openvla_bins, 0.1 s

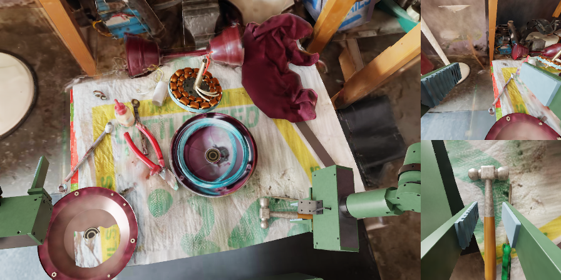R 200 167 679, -35 29 89, 9 -93 34, 33. L -361 51 557, -10 -74 67, 99 -9 6, 86. Camera 743, 4 -34 -94

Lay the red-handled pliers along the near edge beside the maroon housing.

135 126 126 128 128 135 100 128 128 128 128 128 128 255
